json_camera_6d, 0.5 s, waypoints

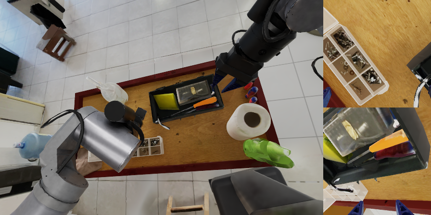R 192 -67 520, -23 41 88, 91 42 4, 35. L -97 87 556, -1 10 100, 47 -88 9, 102. Camera 703, -29 -26 -92
{"right": {"position": [0.192, -0.067, 0.520], "rotation": [0.354, -0.808, 0.471, 0.906, 0.421, 0.041], "gripper": 0.035}, "left": {"position": [-0.097, 0.087, 0.556], "rotation": [-0.882, -0.470, 0.037, 0.471, -0.877, 0.092], "gripper": 0.102}}

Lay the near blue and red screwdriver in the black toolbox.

{"right": {"position": [0.203, -0.067, 0.520], "rotation": [0.937, -0.114, 0.331, 0.229, 0.915, -0.331], "gripper": 0.036}, "left": {"position": [-0.097, 0.087, 0.556], "rotation": [-0.882, -0.470, 0.037, 0.471, -0.877, 0.092], "gripper": 0.103}}
